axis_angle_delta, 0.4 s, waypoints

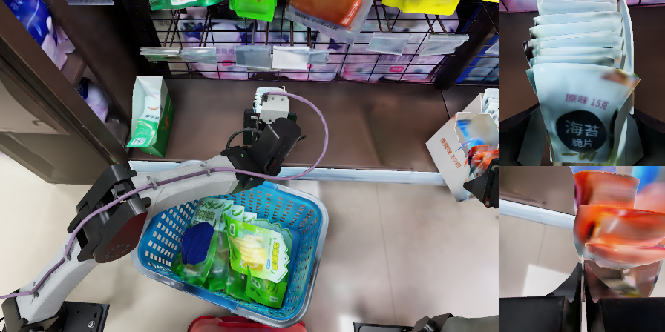R 341 -540 74, 71 25 -66, 25 -96 -9, 2. L 483 -68 78, 95 0 -30, -1 -100 -4, 68. Camera 37 -68 710, 46 6 -89, 7 -100 -3

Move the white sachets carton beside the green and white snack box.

right position: 0.4 0.0 1.8; rotation: -0.46 -0.89 0.04 2.0; gripper: 0.0
left position: 0.2 0.4 2.5; rotation: -0.52 -0.79 0.33 2.5; gripper: 6.2
